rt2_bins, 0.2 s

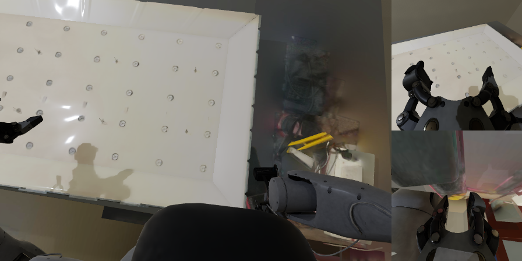R 191 -203 50, -21 -3 -98, 17 -98 0, 46. L 352 454 334, 89 -35 -27, -36 -93 2, 121. Camera 191 23 879, 27 4 -96, 15 -99 0

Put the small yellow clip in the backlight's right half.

0 134 128 150 128 128 128 170 128 128 128 128 128 128 0
